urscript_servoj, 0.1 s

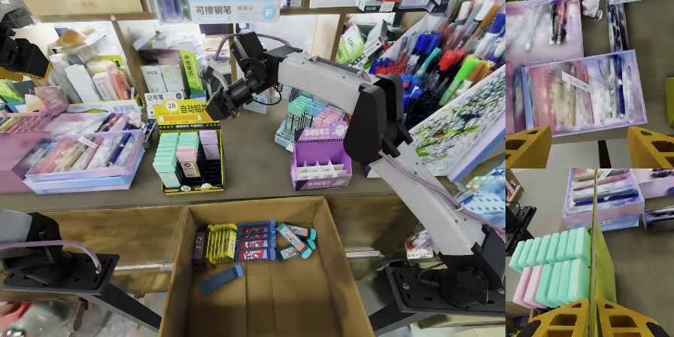R joints 45 151 151 -46 -50 -24, 349 130 171, -23 86 -46, 96 14 -23, 3. L joints 13 76 98 -84 6 12, 270 448 308, 48 1 -88, 1 -100 -1, 51. Camera -149 -28 492, 69 5 -72, 5 -100 -2
servoj([0.7855, 2.6431, 2.6398, -0.8062, -0.8734, -0.4207]) # right
rq_move(246) # right
servoj([0.2347, 1.3228, 1.7038, -1.4607, 0.1070, 0.2075]) # left
rq_move(116) # left

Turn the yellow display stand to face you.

servoj([0.7818, 2.6787, 2.6576, -0.8214, -0.9036, -0.4350]) # right
rq_move(251) # right
rq_move(113) # left
